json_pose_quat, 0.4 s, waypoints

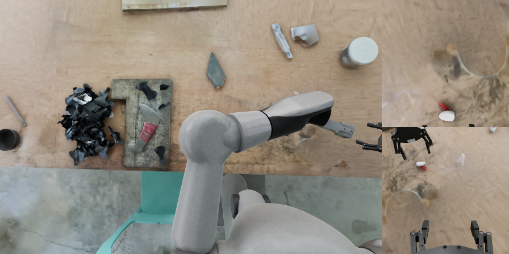R 299 -402 134, 39 58 -72, 82 -57 -3, 69. L 346 -158 58, -7 -20 -98, -95 32 0, 69. Camera 301 192 855, 4 8 -100, -1 -100 -8
{"right": {"position": [0.299, -0.402, 0.134], "rotation": [0.185, -0.824, -0.423, -0.329], "gripper": 0.069}, "left": {"position": [0.346, -0.158, 0.058], "rotation": [0.086, 0.579, -0.808, 0.062], "gripper": 0.069}}

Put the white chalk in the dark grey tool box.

{"left": {"position": [0.344, -0.165, 0.016], "rotation": [0.087, 0.579, -0.809, 0.062], "gripper": 0.047}}
